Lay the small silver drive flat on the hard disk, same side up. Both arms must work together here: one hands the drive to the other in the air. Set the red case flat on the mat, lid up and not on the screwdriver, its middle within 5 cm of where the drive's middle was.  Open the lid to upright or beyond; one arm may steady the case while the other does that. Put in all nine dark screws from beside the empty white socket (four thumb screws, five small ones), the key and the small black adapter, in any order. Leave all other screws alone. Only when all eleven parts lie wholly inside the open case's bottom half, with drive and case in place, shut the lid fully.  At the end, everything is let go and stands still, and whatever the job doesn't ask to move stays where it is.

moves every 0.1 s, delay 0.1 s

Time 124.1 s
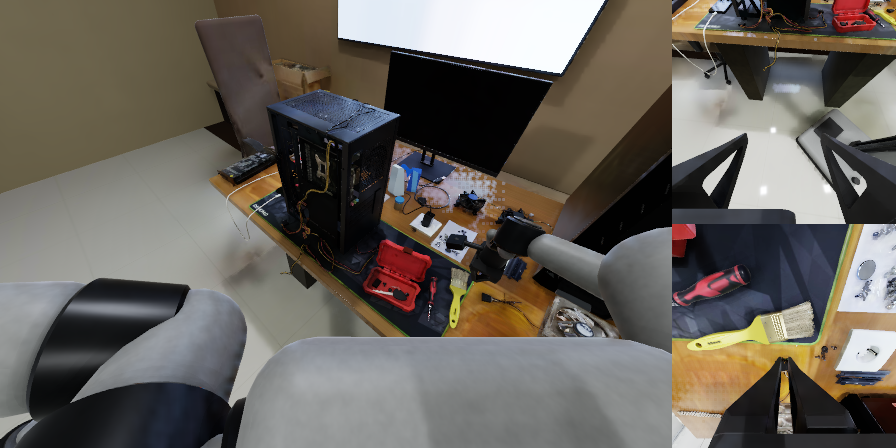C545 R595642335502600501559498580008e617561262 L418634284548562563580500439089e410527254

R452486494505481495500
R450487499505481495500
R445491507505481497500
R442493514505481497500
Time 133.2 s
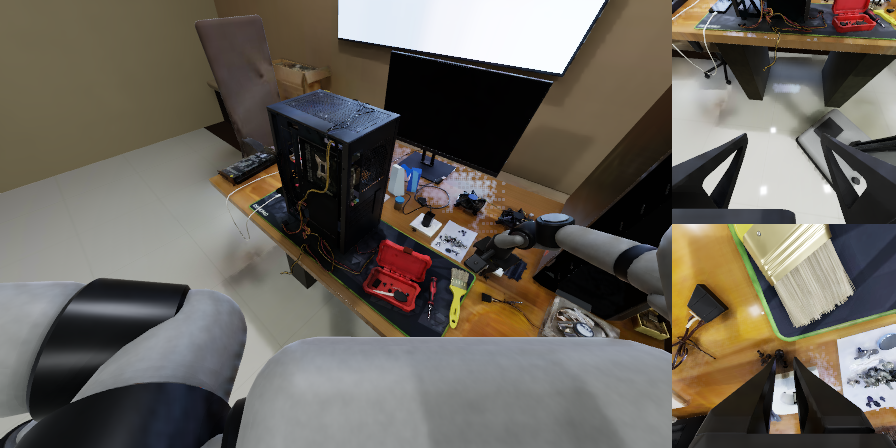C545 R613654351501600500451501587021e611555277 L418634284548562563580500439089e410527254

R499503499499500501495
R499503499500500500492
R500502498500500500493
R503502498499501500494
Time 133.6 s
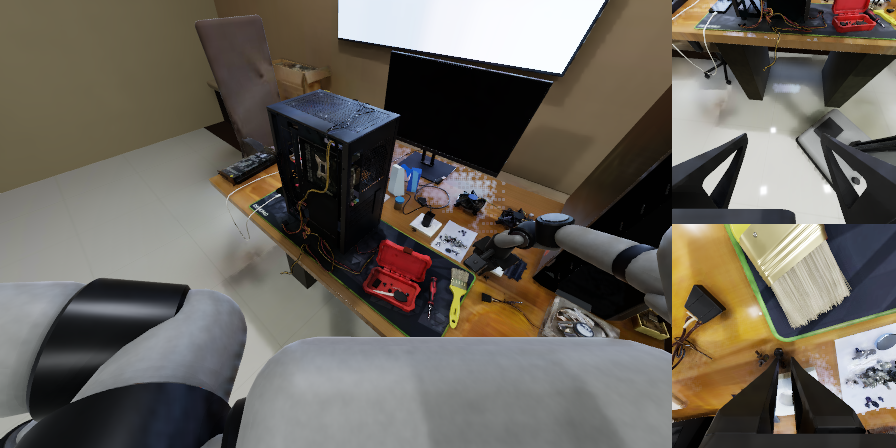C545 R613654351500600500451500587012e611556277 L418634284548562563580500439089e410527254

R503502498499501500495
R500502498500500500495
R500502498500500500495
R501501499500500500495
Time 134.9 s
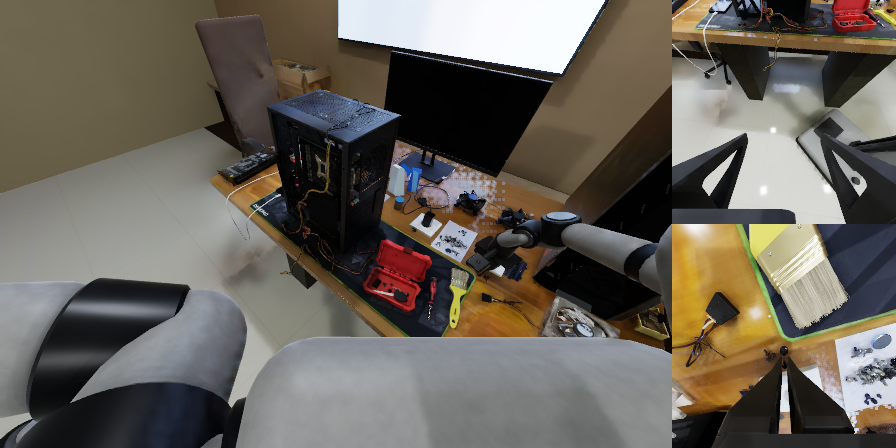C545 R612649349500600499453500588006e613552274 L418634284548562563580500439089e410527254

R455476476504510499500
R455484474505512498500
R451487473505512498500
R449486475505512499500
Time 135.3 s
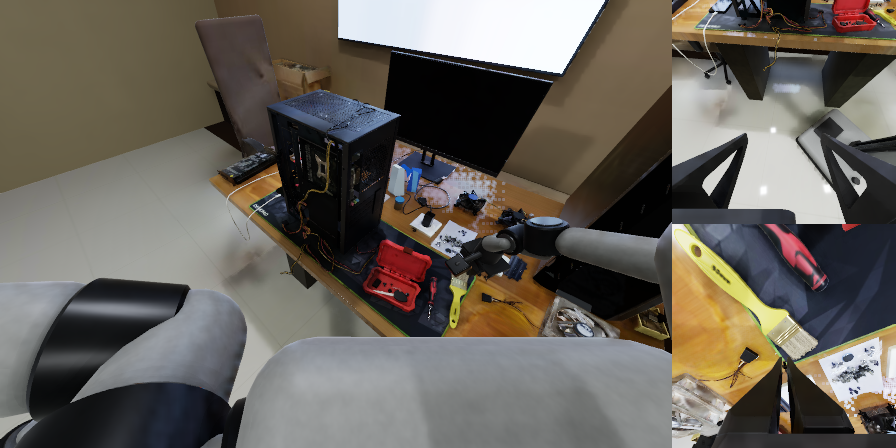C545 R593642338503600504468497595006e619541267 L418634284548562563580500439089e410527254

R445487482506512499500
R443491487506512499500
R435498497507511500500
R431502504506510500500
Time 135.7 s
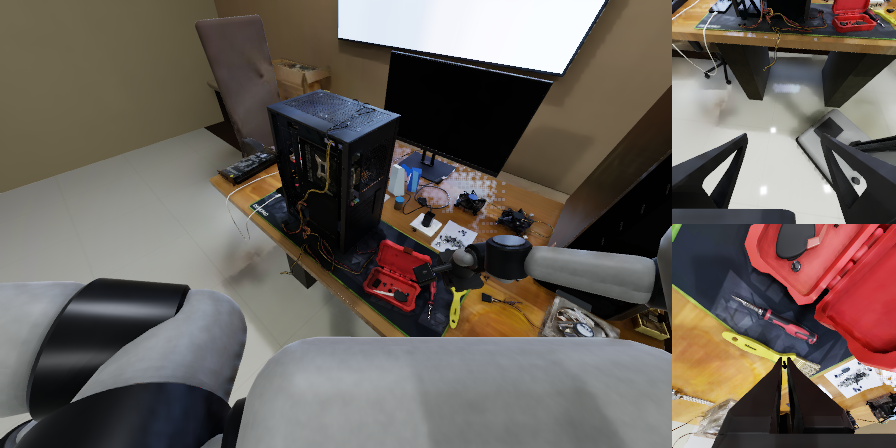C545 R572639330507599510486491599006e617544268 L418634284548562563580500439089e410527254

R438510507505508501500
R447516508504506502500
R474522510502504500500
R488527509
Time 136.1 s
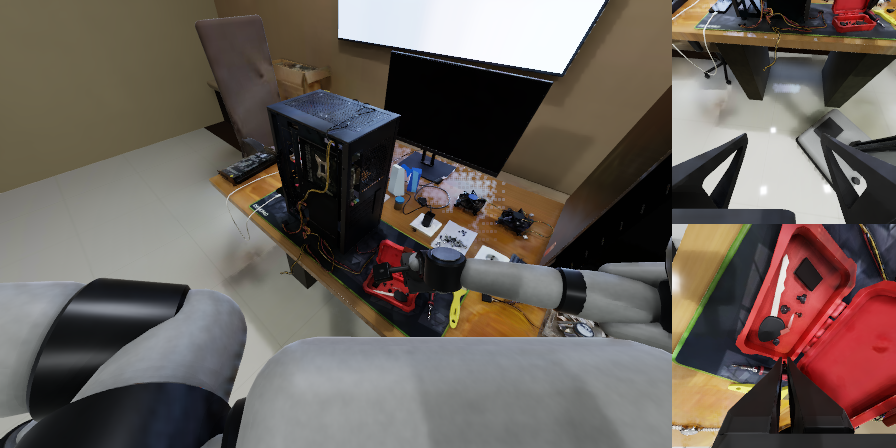C545 R551644332508599515498485599006e607560276 L418634284548562563580500439089e410527254

R496516506
R498504504
R498500502
R497499503
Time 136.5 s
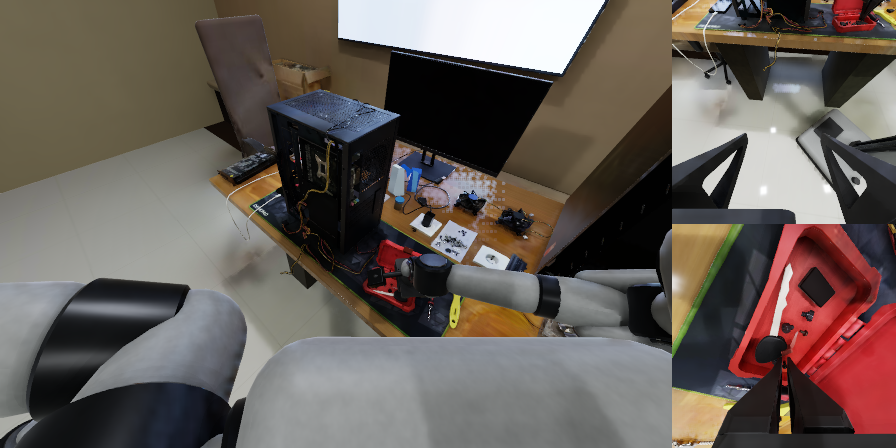C545 R550650332509599514498486599006e604564277 L418634284548562563580500439089e410527254

R497499503
R498499502
R499499502
hold
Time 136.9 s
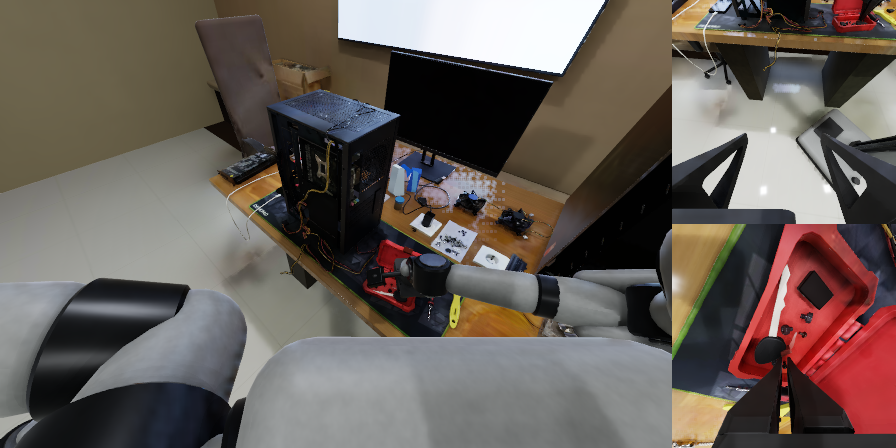C545 R550650332508599514498486599006e604565277 L418634284548562563580500439089e410527254

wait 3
R500501500501500500514
R500501500500500500511
R501501500500501500507
hold
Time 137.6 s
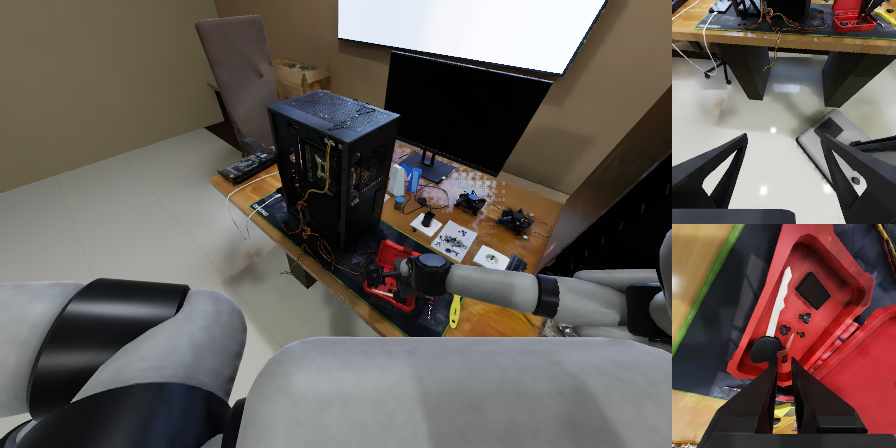C545 R549650333508599515498485599016e604565278 L418634284548562563580500439089e410527254

hold
hold
R501487496
R501473493
R524471495499507501510
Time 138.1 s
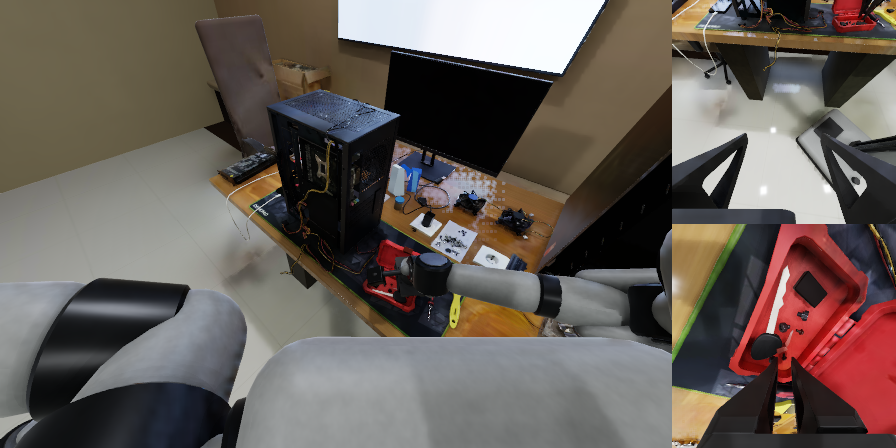C545 R549646333508598516499484599016e605563277 L418634284548562563580500439089e410527254

R550479494497515502510
R570489497496521501506
R572497495495521502500
R566502503495521503500
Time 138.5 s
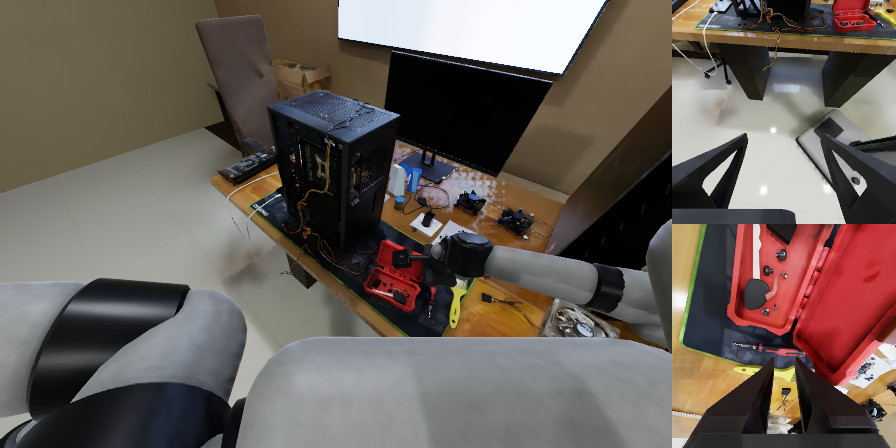C545 R567637333506599511520488597025e613555270 L418634284548562563580500439089e410527254

R563504510495520503500
R559505519496520503500
R561506522496520502500
R555507523496519504500e496503510
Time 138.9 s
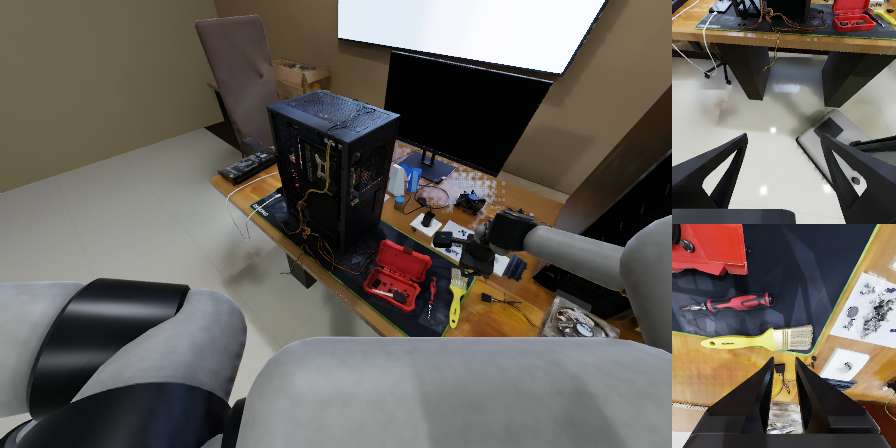C545 R593636340504600505548494587025e618553266 L418634284548562563580500439089e410527254

R549508525496518505500e492506515
R530514520499511503500
R512522514501504502500
R498518506
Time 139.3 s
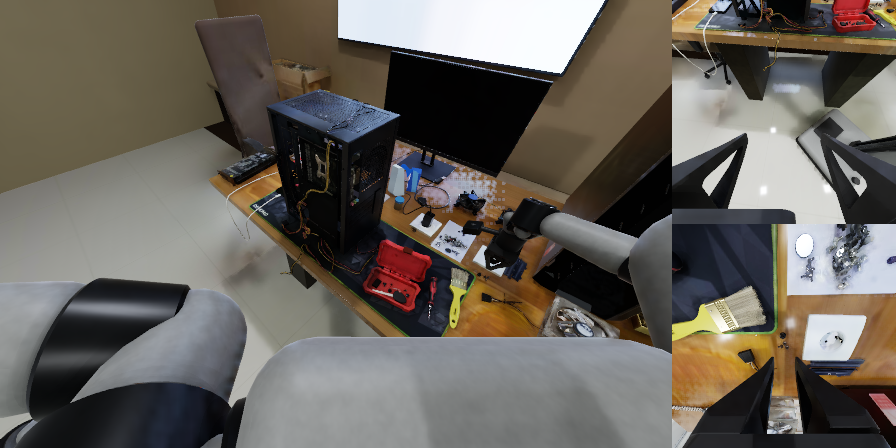C545 R612641348501600500566499575025e616556270 L418634284548562563580500439089e410527254

R496511499
R500503499
hold
hold
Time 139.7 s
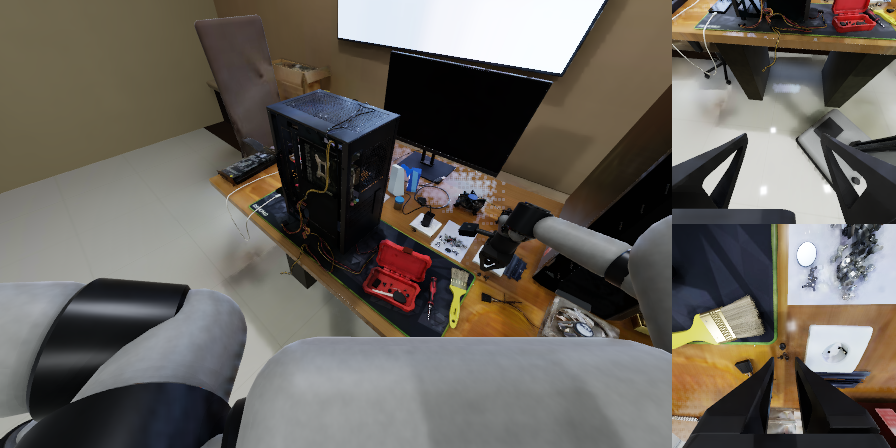C545 R611644349499600500566501575025e614558271 L418634284548562563580500439089e410527254

R502500499500494499495
R503499498500489499495
R508498495500484499493
R509495496500480499500
R510495494499478499500
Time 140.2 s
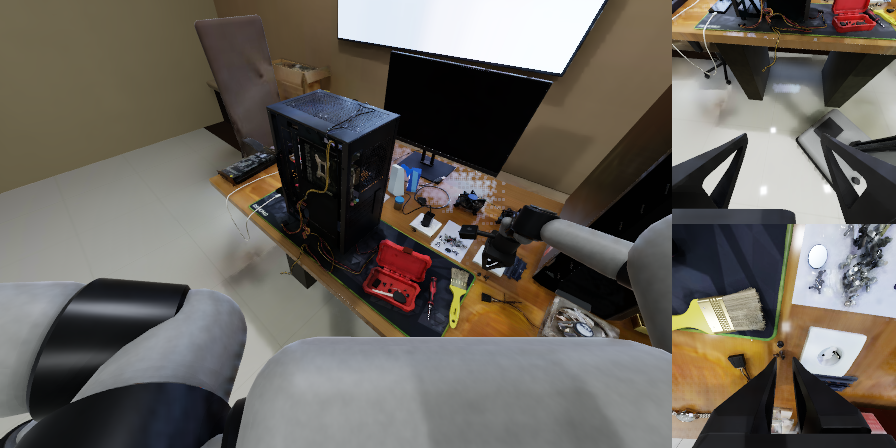C545 R612644349500600501552499586018e616555269 L418634284548562563580500439089e410527254

R510497492498477499500
R511496493499477499500
R511496492499477499500
R511496493499478499500
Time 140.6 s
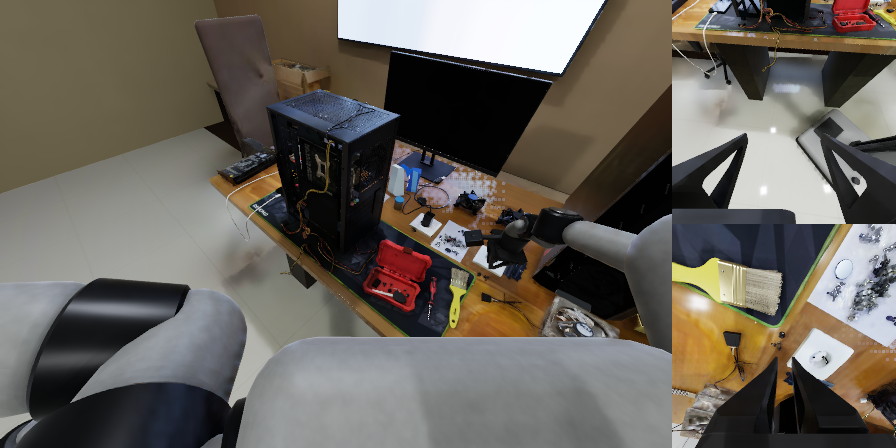C545 R614642348499600501523499597017e618550267 L418634284548562563580500439089e410527254

R511497493499479499500
R509507494499487499500
R506518495499494499500
R502516496
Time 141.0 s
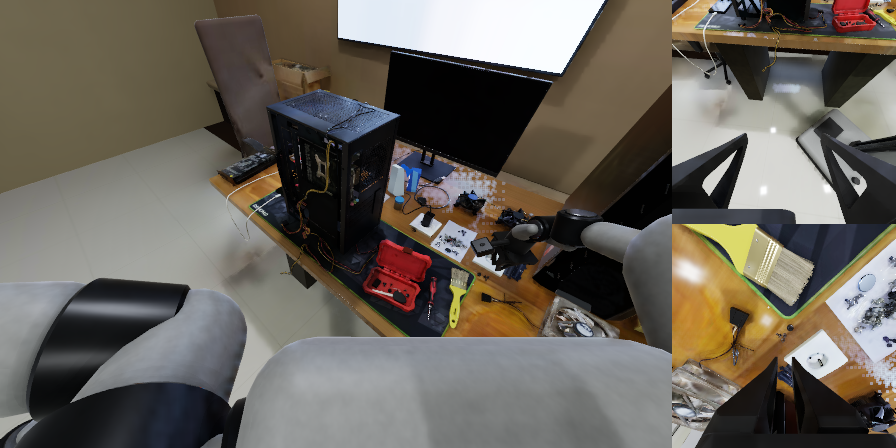C545 R617642345501600500494500600017e620547265 L418634284548562563580500439089e410527254

R496508499
R499501501
R499500502
hold
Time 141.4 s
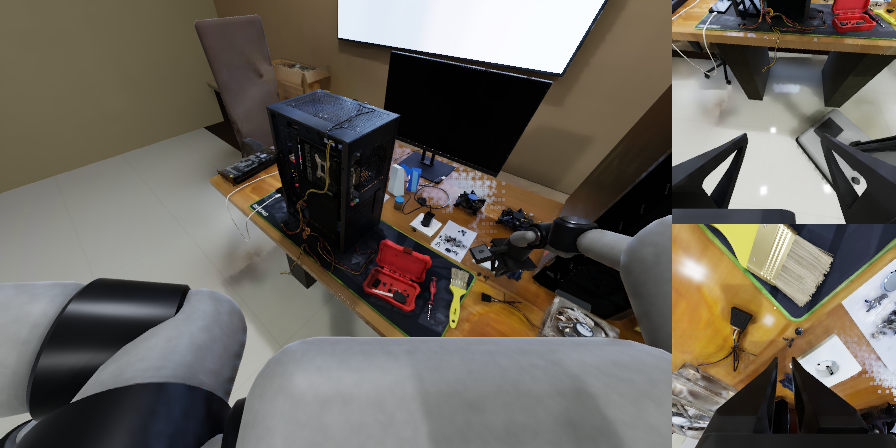C545 R617645344500600498493502600017e619550266 L418634284548562563580500439089e410527254

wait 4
R500509502500500500505
R500517503500500500505
R498520502
R497520500
R498518499
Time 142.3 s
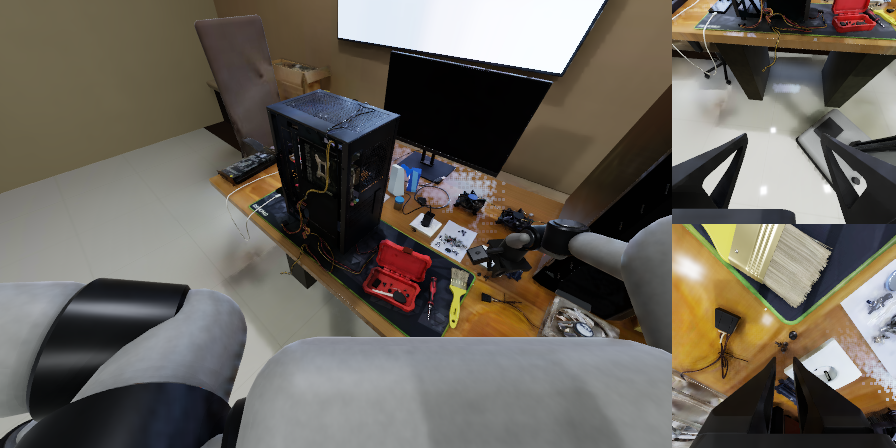C545 R617650346501600499493501600020e617554267 L418634284548562563580500439089e410527254

R500516498
R500510498
R500505498
R499504499500500501495
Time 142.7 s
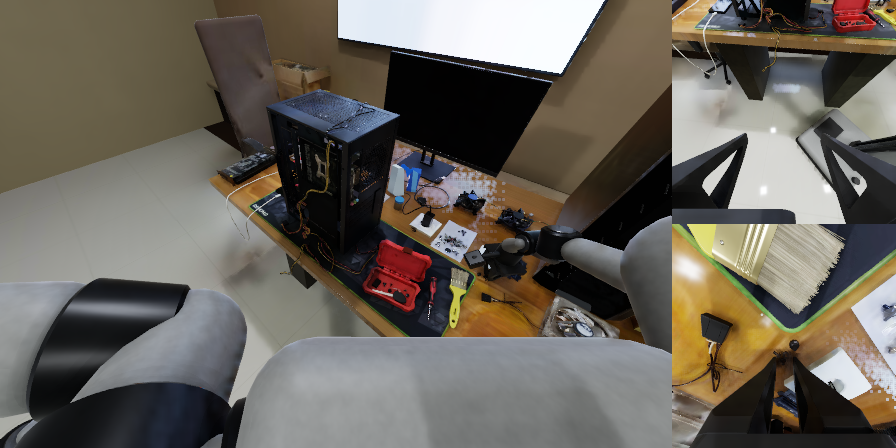C545 R617654346501600499493501600020e616557268 L418634284548562563580500439089e410527254

R499504499500500501495
R499504498500500500492
R500503497499500500494
R501503497499500500495
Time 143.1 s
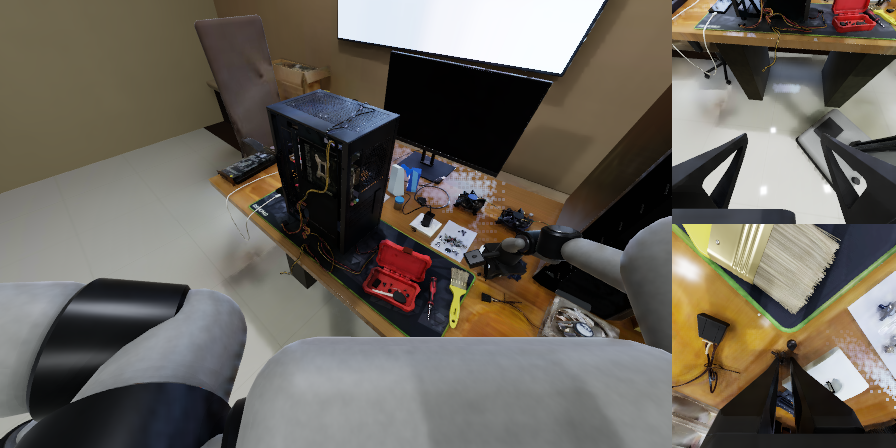C545 R617654346500600501493499600012e616557268 L418634284548562563580500439089e410527254

R500502498499500500495
R500502498499500500495
R500502499500500500495
R500502499
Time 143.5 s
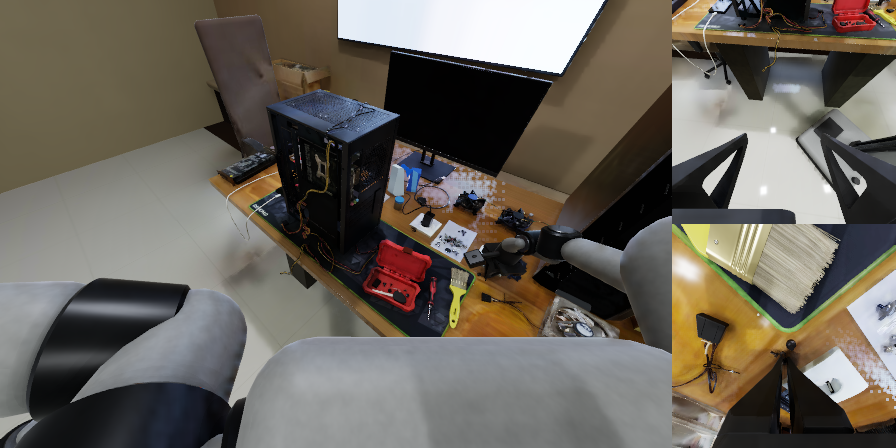C545 R617654347500600501493499600005e616557267 L418634284548562563580500439089e410527254

hold
R501501499500500500506
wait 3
R500488499
R500474499
R485467494501501498500
R469467490503501497500
R452477484504500498500
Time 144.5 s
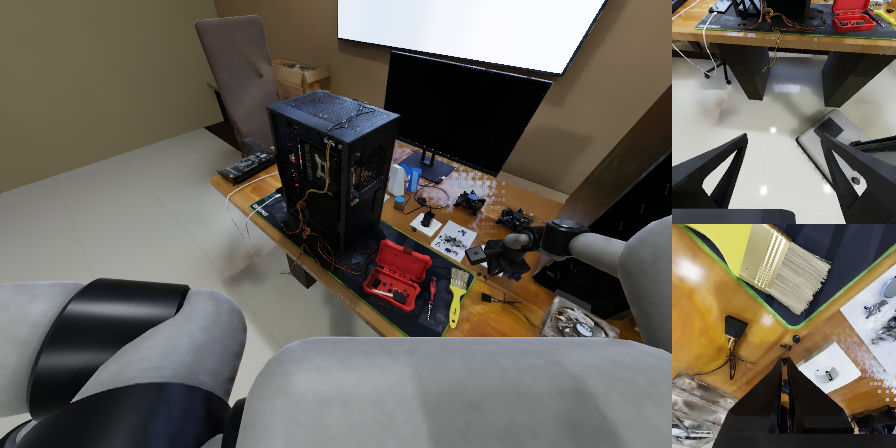C545 R612646343501600500494500600005e619551265 L418634284548562563580500439089e410527254

R450485481504501498500
R448487480504501498500
R447486482505501498500
R445488488506501497500
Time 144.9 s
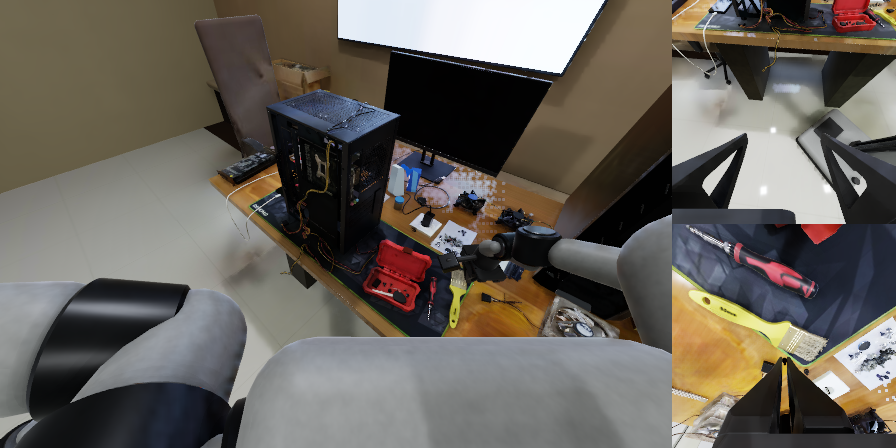C545 R590641334503600504496496600005e620546263 L418634284548562563580500439089e410527254

R442490493506501497500
R435495502505500500500
R433498510505500500500
R434499518506500499500
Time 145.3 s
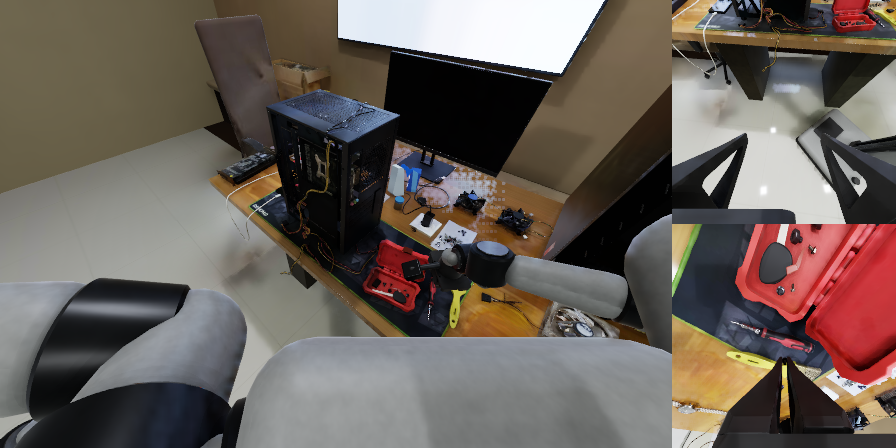C545 R569639330507599510497490599005e617554265 L418634284548562563580500439089e410527254

R434500519505500500500
R444504521505500500500
R455510520505500500500
R476519514
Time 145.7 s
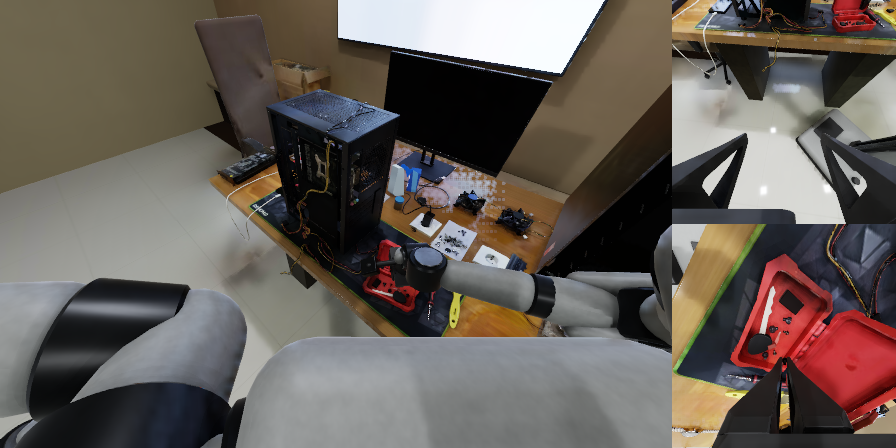C545 R544642336509598516498484599005e601568278 L418634284548562563580500439089e410527254

R490524511e485514505
R500517506e493507502
R501504504
R498498504
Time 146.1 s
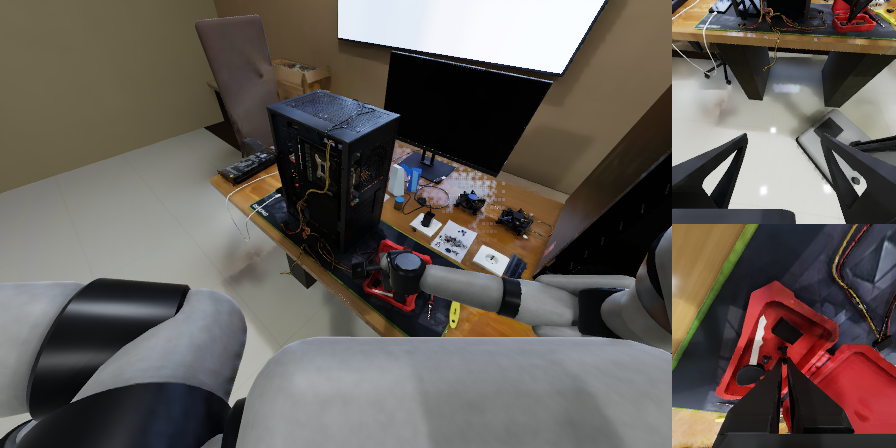C545 R541651338510598516498484599005e595573280 L418634284548562563580500439089e410527254

R498499502
R499498503
R500499502
R500499502
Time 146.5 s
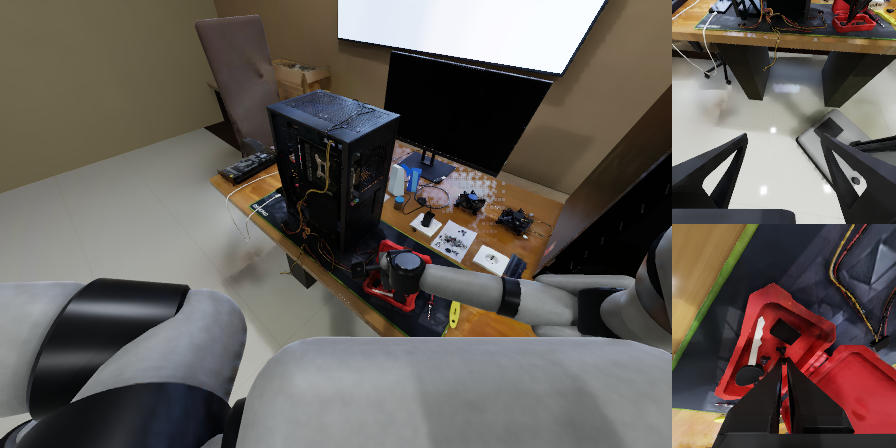C545 R540650339510598517498484599005e595573280 L418634284548562563580500439089e410527254

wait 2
R501500501500500500514
R500501501500500500511
R500501500500500500507
hold
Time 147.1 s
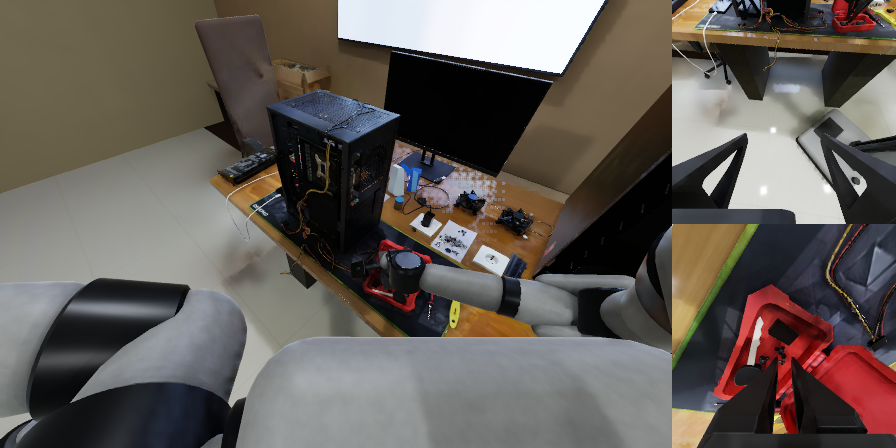C545 R540650339510598517498483599016e595573280 L418634284548562563580500439089e410527254

hold
hold
R500489497
R499477493
R520473491498505500506
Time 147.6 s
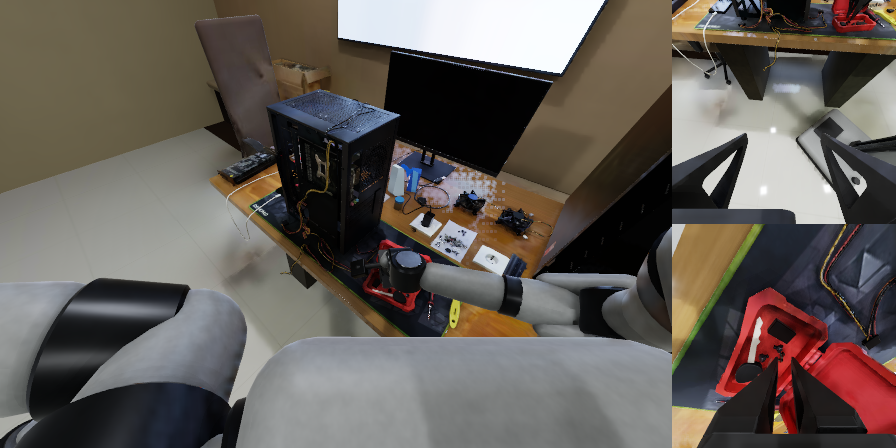C545 R539647339509598518498482598016e597571280 L418634284548562563580500439089e410527254

R541480486496510501506
R560490484495514501500
R565496485495515502500
R564503481494516503500
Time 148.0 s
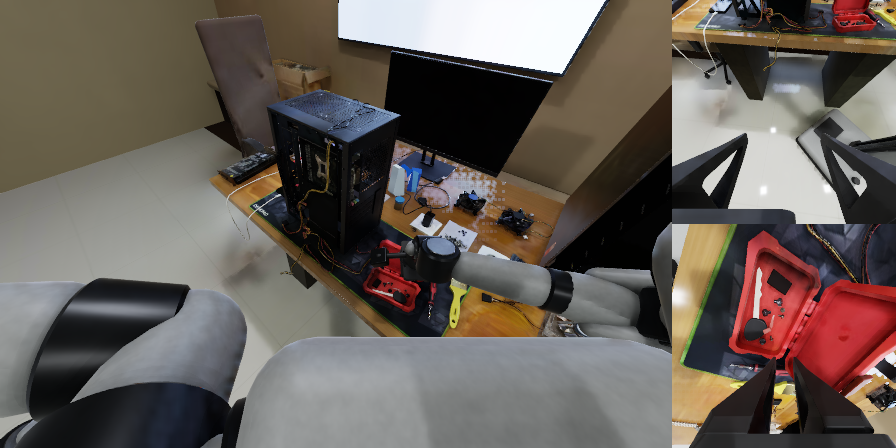C545 R554637336507599514512486598021e607564274 L418634284548562563580500439089e410527254

R563503484494516503500
R561504493494521502500
R560505500495525502500
R555506510497529503500
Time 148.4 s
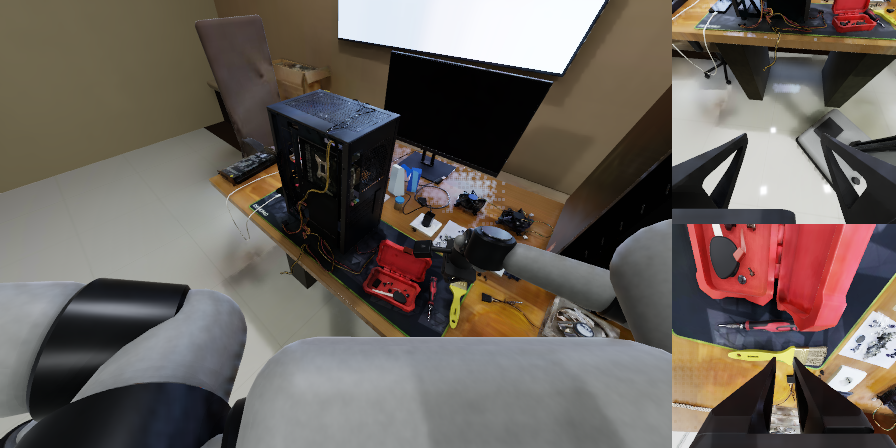C545 R576636334505600507534492594021e616560264 L418634284548562563580500439089e410527254

R557509513497532502500e498507503
R551508516497532503500e493509510
R550502523499531503500
R541504523500529504500
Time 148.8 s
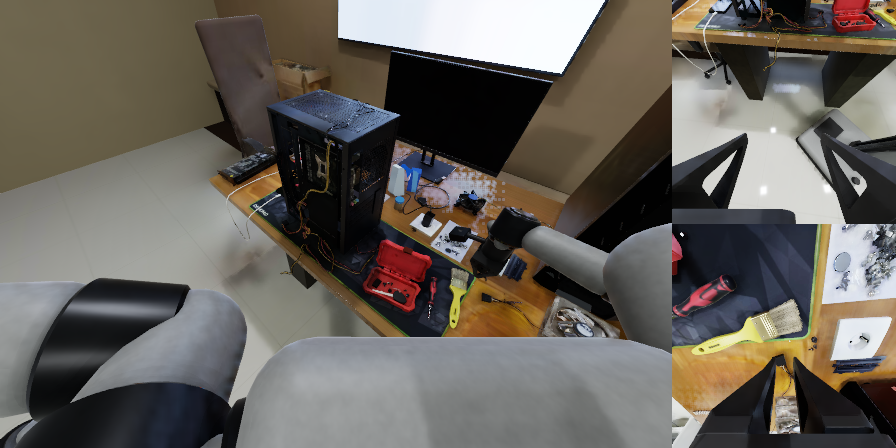C545 R602638341504600501575496566021e615564265 L418634284548562563580500439089e410527254

R532510517499527504500
R512519509498520504500
R501523505499514503500
R496514503500507502500
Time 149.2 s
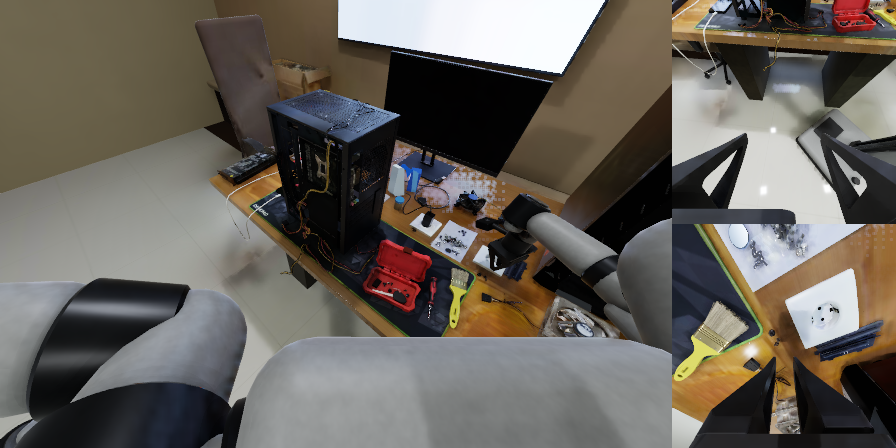C545 R616643347501600499593499536021e609569271 L418634284548562563580500439089e410527254

R497505502
hold
hold
hold
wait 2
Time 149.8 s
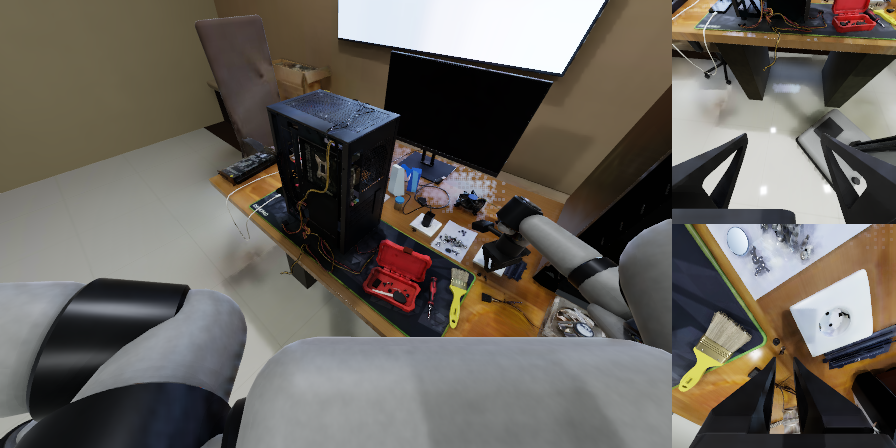C545 R614645347499600499594501533021e607572272 L418634284548562563580500439089e410527254

hold
hold
R496506501500495500500
R493512502500489500500
R492516502500487500500
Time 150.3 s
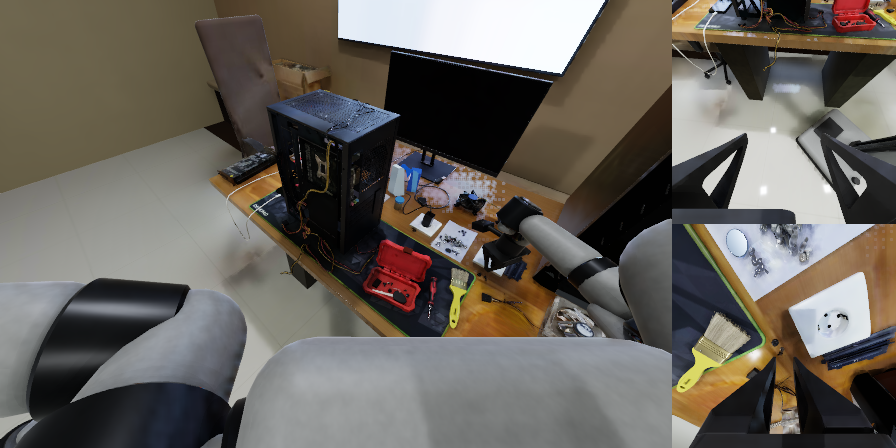C545 R614646348500600500593500537021e607572272 L418634284548562563580500439089e410527254

R492519498499488500500
R497518498500494500500
R499520497
R498516496
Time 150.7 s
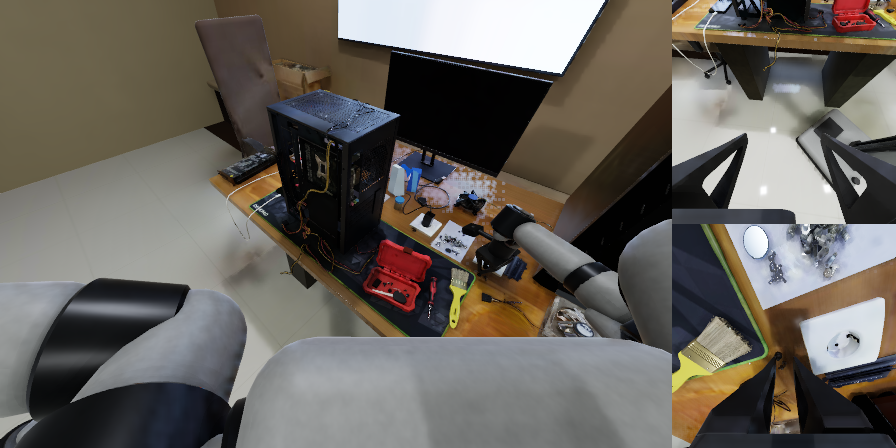C545 R612651349500600501588499548021e606573272 L418634284548562563580500439089e410527254

R496508497
R497506497499499500495
R497506496499499500495
R498505497499499501492
